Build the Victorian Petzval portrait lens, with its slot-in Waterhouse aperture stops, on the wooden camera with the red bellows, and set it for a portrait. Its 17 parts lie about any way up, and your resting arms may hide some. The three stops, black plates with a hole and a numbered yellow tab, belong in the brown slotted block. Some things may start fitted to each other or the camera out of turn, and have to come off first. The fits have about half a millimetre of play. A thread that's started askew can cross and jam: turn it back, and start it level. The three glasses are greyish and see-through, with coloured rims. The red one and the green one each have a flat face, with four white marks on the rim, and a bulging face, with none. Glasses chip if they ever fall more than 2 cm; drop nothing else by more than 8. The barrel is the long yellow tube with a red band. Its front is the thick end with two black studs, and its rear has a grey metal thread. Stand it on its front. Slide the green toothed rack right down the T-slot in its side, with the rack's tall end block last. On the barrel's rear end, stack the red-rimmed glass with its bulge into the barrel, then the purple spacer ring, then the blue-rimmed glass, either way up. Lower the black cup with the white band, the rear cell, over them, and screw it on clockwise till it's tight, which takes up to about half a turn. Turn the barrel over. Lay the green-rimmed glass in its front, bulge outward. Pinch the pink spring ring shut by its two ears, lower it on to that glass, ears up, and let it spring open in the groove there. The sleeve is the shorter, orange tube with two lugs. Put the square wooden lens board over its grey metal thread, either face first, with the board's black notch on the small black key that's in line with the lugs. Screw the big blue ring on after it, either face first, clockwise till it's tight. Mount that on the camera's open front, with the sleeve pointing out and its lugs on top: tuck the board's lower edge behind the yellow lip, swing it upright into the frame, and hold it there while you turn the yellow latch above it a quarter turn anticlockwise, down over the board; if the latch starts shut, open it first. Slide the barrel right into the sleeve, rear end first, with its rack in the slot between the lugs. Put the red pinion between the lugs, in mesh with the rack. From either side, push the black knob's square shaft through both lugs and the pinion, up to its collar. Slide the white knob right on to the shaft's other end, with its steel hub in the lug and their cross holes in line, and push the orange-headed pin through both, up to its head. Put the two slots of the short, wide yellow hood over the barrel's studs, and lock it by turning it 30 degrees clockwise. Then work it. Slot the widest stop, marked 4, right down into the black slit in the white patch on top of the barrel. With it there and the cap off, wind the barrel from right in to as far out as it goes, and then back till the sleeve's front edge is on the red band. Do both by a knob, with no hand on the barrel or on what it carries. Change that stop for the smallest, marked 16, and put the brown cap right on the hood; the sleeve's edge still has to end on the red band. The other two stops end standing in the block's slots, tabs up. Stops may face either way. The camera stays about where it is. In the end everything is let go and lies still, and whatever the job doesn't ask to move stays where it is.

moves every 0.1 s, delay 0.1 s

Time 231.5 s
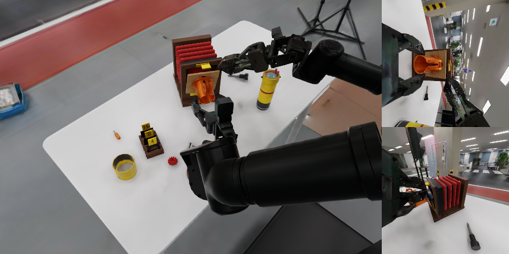C551 R523657444417550526548587486000e658633397 L511675430475510596597501525062e515614309

R499502494 L502495506
R499502494 L502495506
R499502494 L502494506
R499502493 L502494506
R503499492 L503495503
R507497491 L503495500
R508496491 L503495499
R505499492 L501496499
R504499495 L502497499
R506499498 L502498498
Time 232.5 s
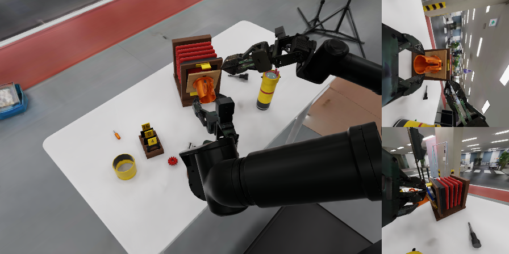C551 R525655441417550524548587487000e661632396 L512674430475510596597500525062e515614309

R508498498 L502498498
R508498499 L501499497
R507498499 L501498497
R504499500 L501499499
R502500501 L500499500
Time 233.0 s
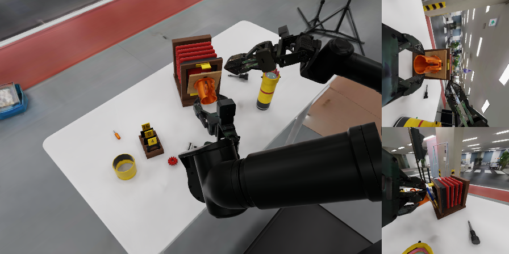C551 R528654440417550524548587487000e663632396 L512674428476510596597500525062e514613308

R502501502
R502501501
R502501501
hold
R501501501
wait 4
L500500503496500497490
L500501506492500495490
L501496508494501497490
L501496509497501499490
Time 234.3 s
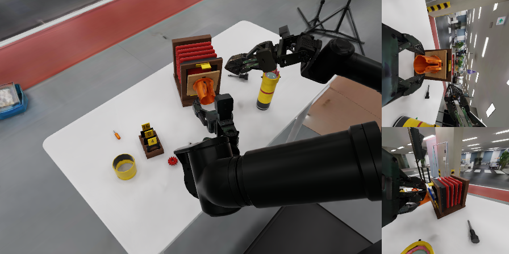C551 R528654440417550524548587487000e663632396 L512675430476517595597497525062e511611308

L500499505
L500500505
L500499507
L500499505
L499499502
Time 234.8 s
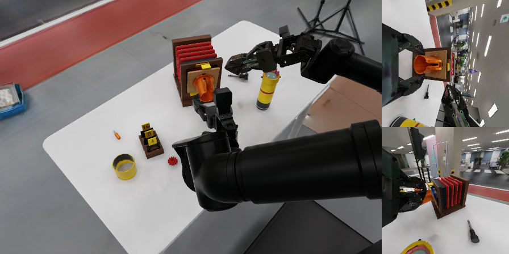C551 R528654440417550524548587487000e663632396 L512674432477519595597497524062e510609309

hold
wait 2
L500500503499500500490
L499500505
L500499505
L499500504
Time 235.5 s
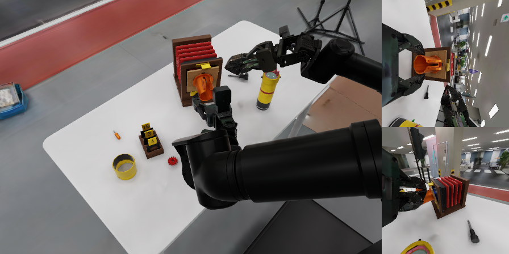C551 R528654440417550524548587487000e663632396 L511674433476520595597497525062e510609310

L499500504
L499500504
L500500500
hold
hold
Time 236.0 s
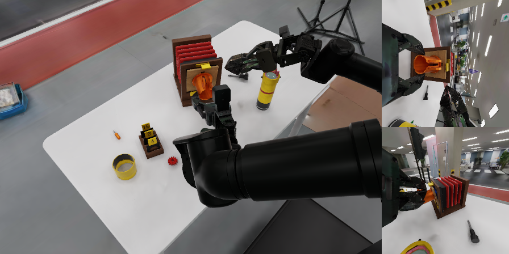C551 R528654440417550524548587487000e663632396 L511674435477520595597498524062e510608311

hold
L500500501497500499490
L500500503495500499490
L499499503496500499490
L500501502
L500502501498500500490
L500500500500500500490
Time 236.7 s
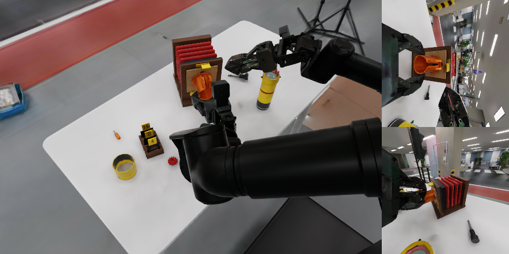C551 R528654440417550524548587487000e663632396 L511675435477526594597497525062e509606311

L500500500500500500490
hold
hold
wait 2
L500500501497500499490
L500499501495500499490
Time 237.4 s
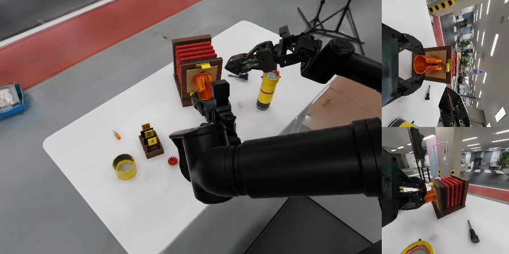C551 R528654440417550524548587487000e663632396 L511675435477527593597497525062e508606311

L500500500500500500490
L500500500500500500490
L500502499
hold
hold
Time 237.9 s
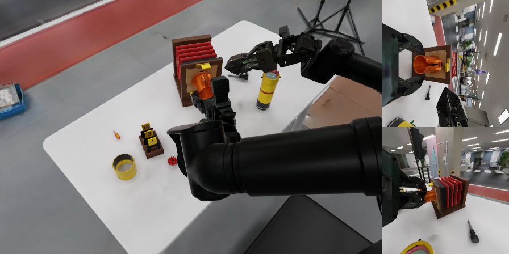C551 R528654440417550524548587487000e663632396 L511674436477530593597497525062e507604311

hold
L500500500498500500490
L500499501496500499490
L500498501496500499490
L500498501497500499490
L500499501497500499490
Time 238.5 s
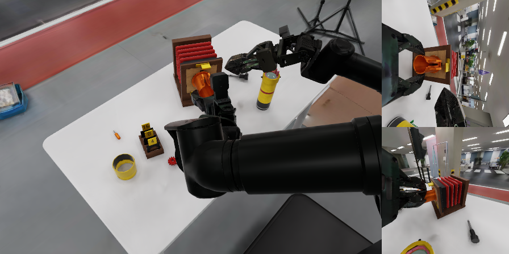C551 R528654440417550524548587487000e663632396 L511674436477534591597497525062e506601311

L500498502
L499498502498500500490
L499498502
L500500500
hold
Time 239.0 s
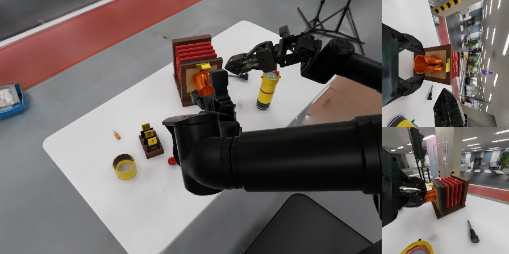C551 R528654440417550524548587487000e663632396 L511674436478538590597498525062e505599312

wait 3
R492505503
R483510506
R478511506499500500500
R478510504
R486505502
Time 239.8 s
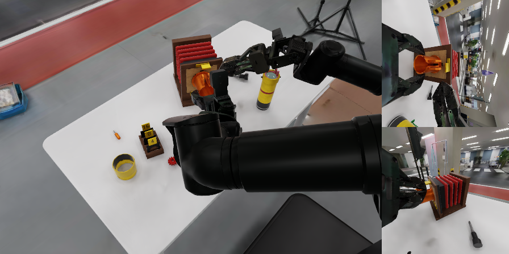C551 R523658443418551525549586485000e658633397 L511674436478538590597498525062e505600312

R488504502
R487504503
R487505502
R492502500
R493501500e497497509
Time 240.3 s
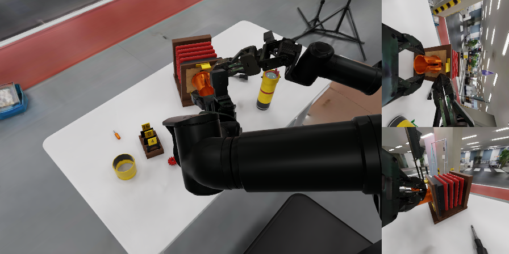C551 R518661444418551524549586485000e652633398 L511674436478538590597498525062e505600312

R492501501e497496510
R492502502
R492501501
R492501501
R492501500
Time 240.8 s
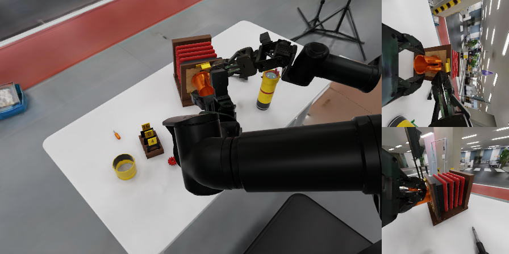C551 R515663445418551524549586485000e650632401 L511674436478538590597498525062e505600312

R495499499
R497497498
R497497498
R497498498
R497498498
R497497498
R497497498
R497497498
R498497498
R498497498
R498498499
R498498499
R498498499
R498498499
R498498498
R499499499
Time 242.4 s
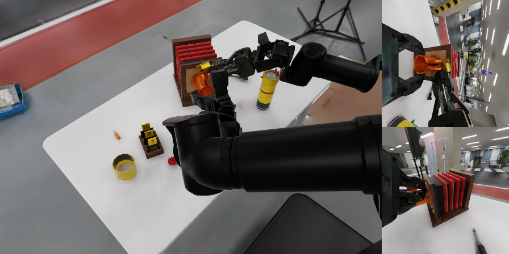C551 R514664445418551524549586485000e649632401 L511674436478538590597498525062e505600312

hold
hold
R501497500
R502494500
R503494501
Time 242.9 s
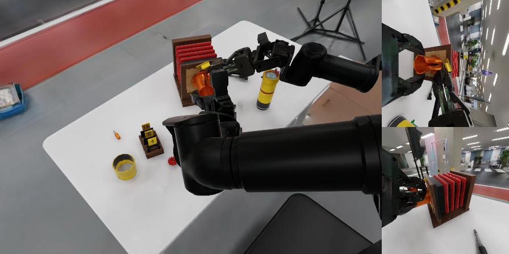C551 R513663445417551524549586485000e649632401 L511674436478538590597498525062e505600312

R504495503
R505495503
R505495502
R504495502e505497506
R503495501e504497506
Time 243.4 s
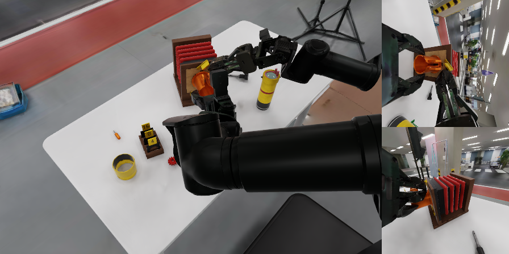C551 R514659445417550524548586485000e650632401 L511674436478538590597498525062e505600312

R501495500
R500494500
R500493501
R499493501
R498493501
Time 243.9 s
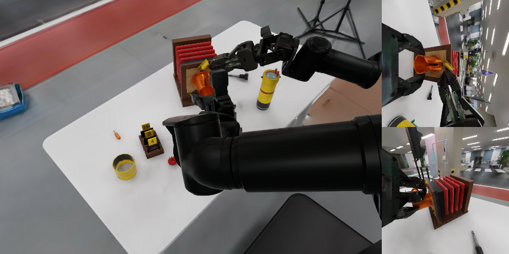C551 R515657445417551524549586485000e651631403 L511674436478538590597498525062e505600312

R498492501
R498492500
R497493500
R496493500
R496494500
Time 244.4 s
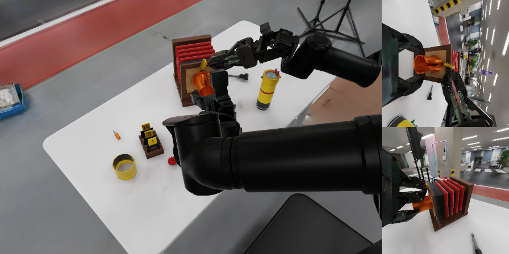C551 R514654445417551524549586485000e650631404 L511674436478538590597498525062e505600312

R496495499
R495496499
R494497499e496497506
R494497498e497497507
R500500500
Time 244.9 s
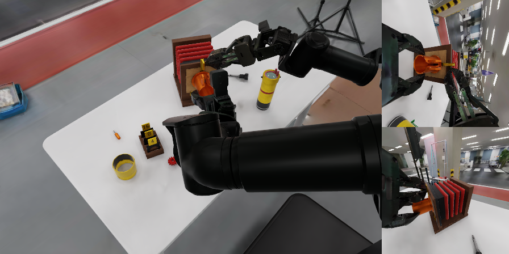C551 R512652445418551525549586485000e648630404 L511674436477538590597498525062e505600312

R500500500500500500500
hold
hold
hold
hold
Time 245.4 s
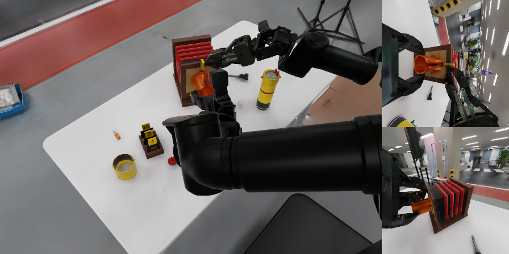C551 R512652446418551525549586485000e648630405 L511674436477538590597498525062e505600312

L500500500500500500524
L500500500500500500524
L500500500500500500521
L500501500499500500510
hold
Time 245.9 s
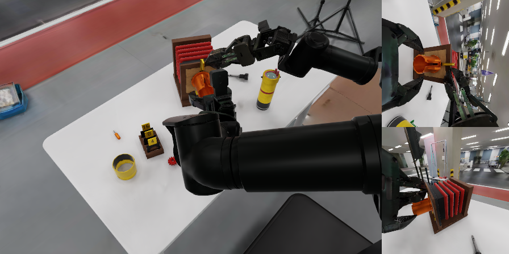C551 R512652446418551525549586485000e648630405 L511674436477537590597498525084e505599311

hold
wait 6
R510494496 L503496488
R520489493 L505491477
R530490494503499500514 L505489470498501500500
R536493498507497499507 L505487467496502500500
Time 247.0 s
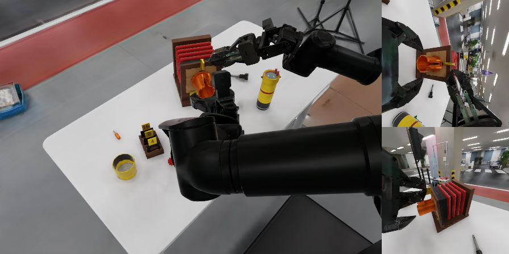C551 R514649442417550524548586486000e651630405 L512672432477538590597498525085e503598308

R524497500505498499505 L503490481
R520500503508497499500 L498493486493503500500
R524501502513493500500 L496494483486506500500
R529504503516492499511 L492488484485507501500
R529505504516492498511 L492486488486507502500
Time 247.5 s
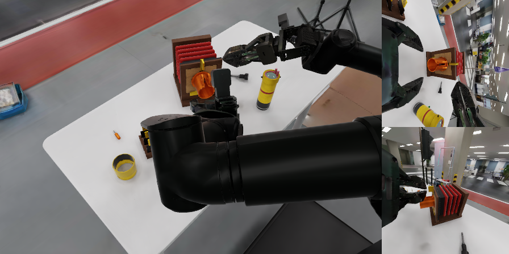C551 R527646441414545524548588506006e667626407 L513669419484554583598501519085e497585300

R529504502516492498515 L492488488485507502500
R529504503516492499511 L491489487485507501500
R528504501515492499513 L490488488486507501500
R529504503515492498509 L490489488485507502500
R528503502516492498513 L490490489485507502505
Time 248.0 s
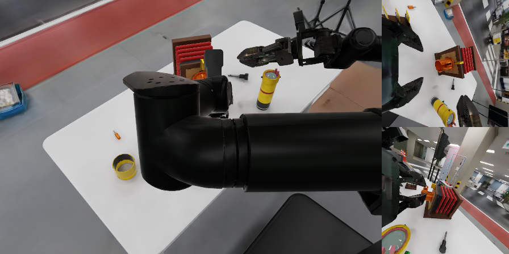C551 R540646441410538522544581539025e684615412 L511666411494576565600504504085e494569300

R528504502516492498509e526477501 L490489490486507502505
R528504501515492499513e525476501 L489490488485506502505
R529503502516492499509 L489491488485506502500
R528504502516492498513 L489491489485506502500
R528504501515492498509 L490492488484506501500
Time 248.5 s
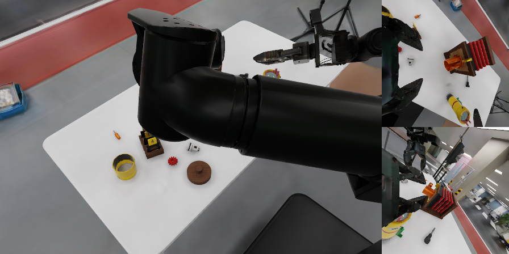C551 R553646440407532518536565567042e696602414 L508662403500591541599504490090e496556310

R528503501515492499513 L490491488485507501500
R527503501516492499509 L489492488485507502500
R527504501516492498512 L489493488485506502500
R528505501515492498508 L491493489486505502500
R527507501515491498509 L493496494493503502500
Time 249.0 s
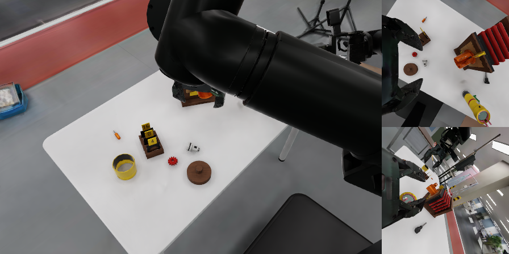C551 R566645440405528512523542588058e703588416 L505659395503599513597500477090e501548323

R526509501516491498506 L496499499
R524515502516492499509e506499493 L497501499
R521522501515492499507e506512487 L499500500
R514529504512494499508
R506528505510496500506
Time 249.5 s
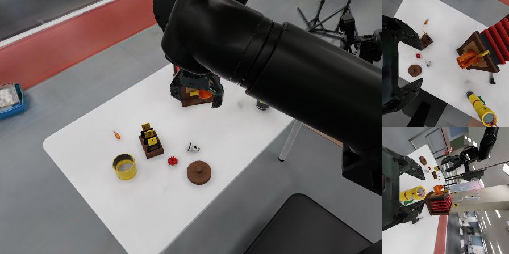C551 R577652439404527503507516598070e705585415 L504658394502600509597500475090e503547326

R503524506508497500500
R502518505506498500500
R501514505504499500500
R500512503503499500500
R500510503503499500500
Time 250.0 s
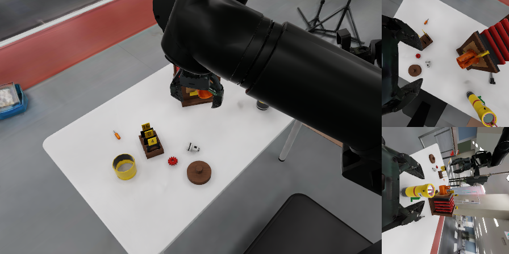C551 R578662439404527501502505600074e704596410 L503658394502600509597500475090e503547326

R501508503503499500500
R501507503
R501507503502499500500
R501507503
R501507503502499500500
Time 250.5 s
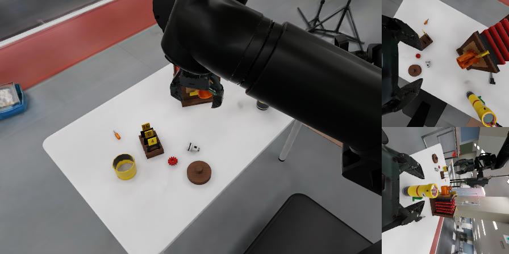C551 R578667439404526500500502600074e702600408 L503658394502600509597500475090e503547326

R501504503
R501501503
R501500503
R501500502
R501500502
R501500502
R502500502
R502500502
hold
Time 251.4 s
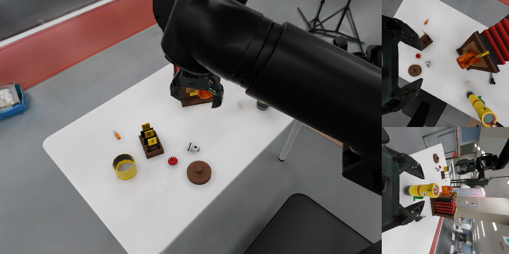C551 R578668439403526499499500600074e701602408 L503658394502600509597500475090e503547326

hold
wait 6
R492503501
R486505501
R486502500
R488502500
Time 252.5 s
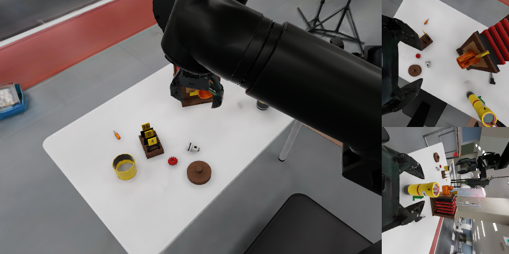C551 R575670440404526499499500600074e699604407 L503658394502600509597500475090e503547326

R489503500
R490502500
R493501500
R494501500
R493502500
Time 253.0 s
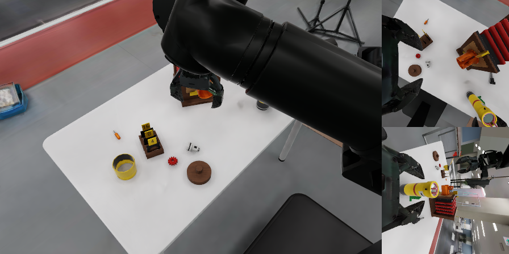C551 R571671440404526499499500600074e697607407 L503658394502600509597500475090e503547326

R491501500
R492501499
R495500499
R498501500
R498500500500500500460
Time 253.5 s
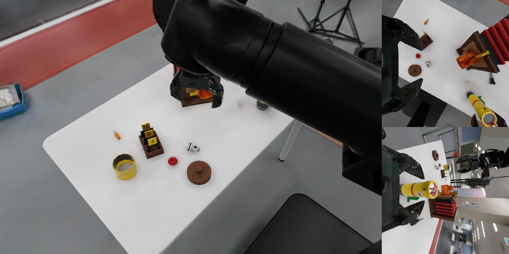C551 R569671440404526499499500600074e696609407 L503658394502600509597500475090e503547326

R498500500500500501460
R499500499500500501460
R499500500500501500460
R499500500500500500460
R499500500500500500460
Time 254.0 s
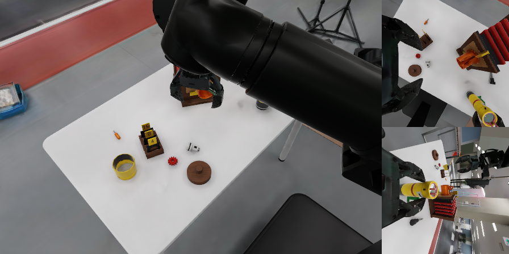C551 R568671440403526499499499600054e696609407 L503658394502600509597500475090e503547326

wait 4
R499486500
R500472500
R498455498505499502490
R495445497510498503490
R489462487515497503490
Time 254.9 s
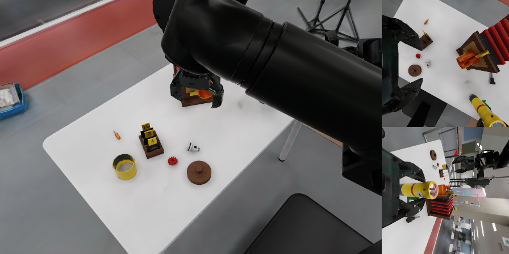C551 R569661440404527501500496600054e699602410 L503658394502600509597500475090e503547326

R483482480518496503490
R480496475517497503490
R478499476518498504490
R477499476518497504490
R477500476518497504490
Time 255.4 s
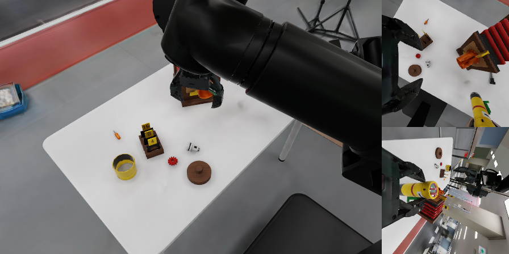C551 R561657430403523504495462592054e699604409 L503658394502600509597500475090e503547326

R477499477518497504490
R477500476517497504490
R478501477517497504490e487522486
R478501477517498504490e486521486
R478502478518498504490
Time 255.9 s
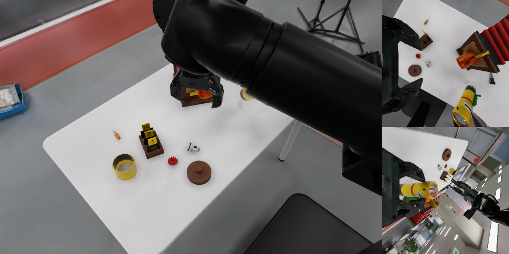C551 R551661418402518505492433574054e693614404 L503658394502600509597500475090e503547326

R478501476518497504490
R478501477517497504490
R478501476517498503490
R478502477518498503490
R478501475518497504490
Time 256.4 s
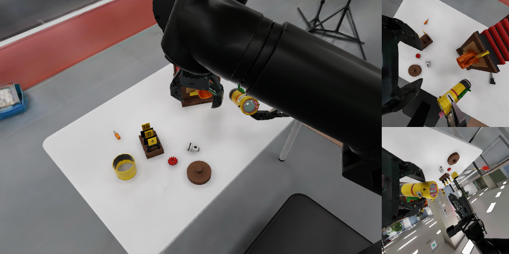C551 R541664407401512506492411546054e685622398 L503658394502600509597500475090e503547326

R477503477518497504490
R476503478517497504490
R474505484516498503490
R474505490513498503490
R476504493510498503490
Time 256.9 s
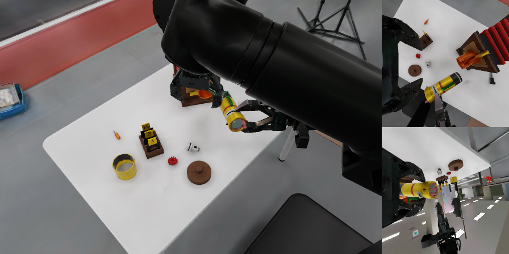C551 R531669396400506504494401515054e675629394 L503658394502600509597500475090e503547326

R484500496506499502490
R487499499504500502490
R487500501504500502490
R487500501504499502490
R488498501503499502490
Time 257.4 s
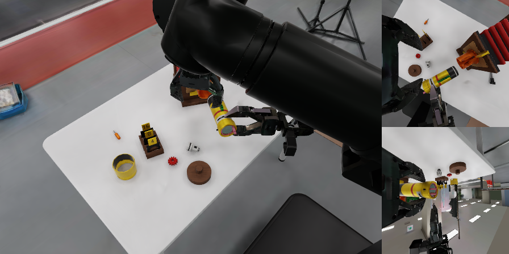C551 R524673395400505503496400504054e667632393 L503658394502600509597500475090e503547326

R490497500503500502490
R490497499503500502490
R491498499
R491497501502499502490
R493495501
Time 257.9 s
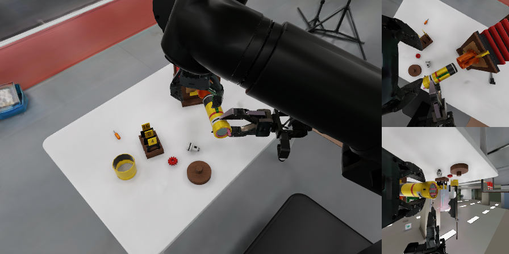C551 R520674395400504503496400500054e663633393 L503658394502600509597500475090e503547326

R495494500
R497494499
R497494499
R497494499
R497494499
R497494499
R498496500
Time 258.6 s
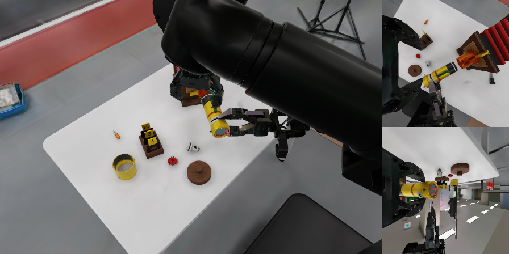C551 R519674395400503502497400499054e661633393 L503658394502600509597500475090e503547326

R499497500
R499498500
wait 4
R500498504
R501498507500500499490
R501497509
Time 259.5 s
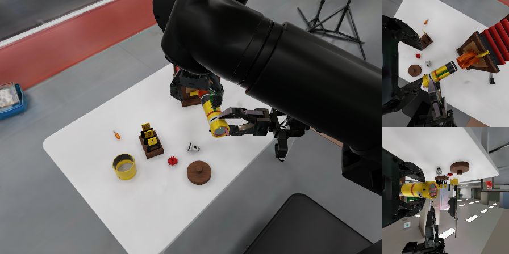C551 R518673395400503502497400499054e661633394 L503658394502600509597500475090e503547326

R501498509
R500499508
R499500508501499500490
R499501509
R500501508
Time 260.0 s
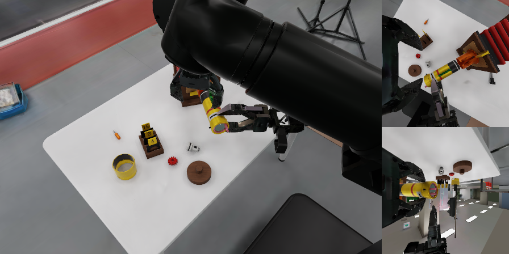C551 R518672398400503501497400498054e661633396 L503658394502600509597500475090e503547326

R501500505
R501500502
R501500502
R501500502
R501500502
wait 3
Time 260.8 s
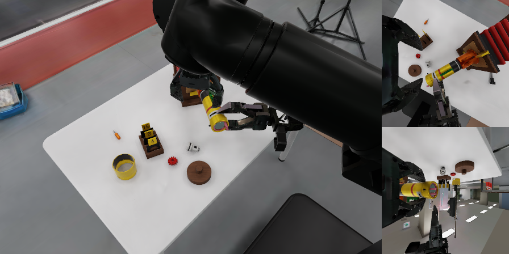C551 R518672400400503501497400498054e661632397 L503658394502600509597500475090e503547326

hold
R500502502
R500503505
R500502505
R499499503
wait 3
R498499503
R498500506
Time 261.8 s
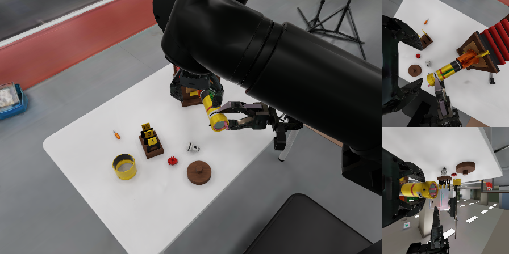C551 R518673401400503501497400498054e661632397 L503658394502600509597500475090e503547326

R498500507
R498500507
R498500508
R499500507
R499500507
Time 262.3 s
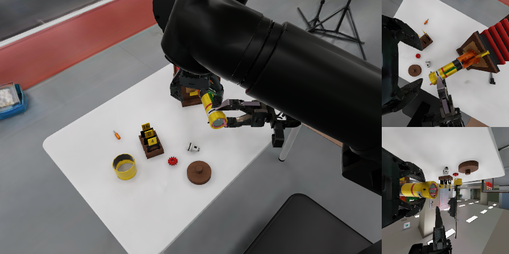C551 R517673404400503501497400498054e659632398 L503658394502600509597500475090e503547326

R498500507
R498500507
R498500508
R499500508
R499500507
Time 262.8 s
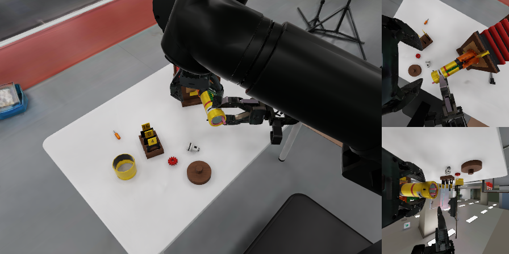C551 R516673407400503501497400498054e658632400 L503658394502600509597500475090e503547326

R499500507
R498500508
R498499507
R498500507
R499500507
